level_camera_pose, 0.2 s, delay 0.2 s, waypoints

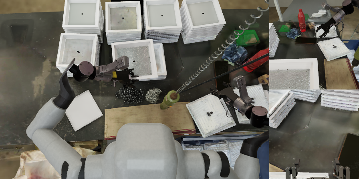R 443 1045 337, -36 59 73, 90 2 43, 71. L 6 905 333, 82 57 9, 11 1 -99, 11. Camera 1207, 0 96 30, 100 0 0
R611761334464559573590502543071 L502726333582557509511501401011

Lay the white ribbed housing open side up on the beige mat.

L504737327586550507507501400000
